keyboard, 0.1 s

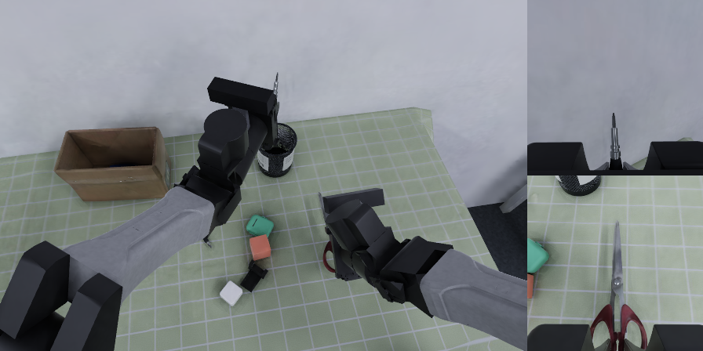R 149 665 228, -12 82 57, 98 1 19, 13. L 15 499 467, 37 -1 93, 93 -6 -37, 14. Camera 716, 0 85 53, 100 0 0

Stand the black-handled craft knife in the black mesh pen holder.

R> x13 L> d2 f3 w3 i1 x14
